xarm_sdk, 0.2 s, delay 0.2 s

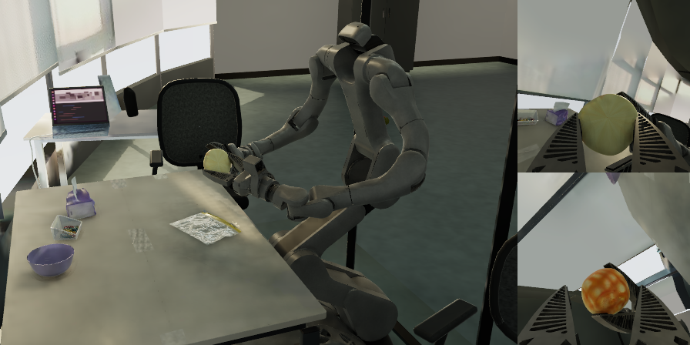R 498 3 235, 57 78 23, -33 48 -81, 118. L 511 33 240, 47 -87 14, -85 -41 32, 93. Camera 976 1682 834, -33 -88 -34, -94 35 0
right.set_servo_cartesian([497.9, 3.3, 234.5, -73.8, 32.6, -27.3])
right.set_gripper_position(839)
left.set_servo_cartesian([510.7, 33.1, 240.1, 67.1, -69.5, 49.9])
left.set_gripper_position(662)

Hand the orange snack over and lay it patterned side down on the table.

right.set_servo_cartesian([465.6, -38.4, 221.9, -73.8, 32.9, -27.2])
right.set_gripper_position(850)
left.set_servo_cartesian([498.1, 74.3, 229.1, 73.1, -70.8, 45.3])
left.set_gripper_position(624)
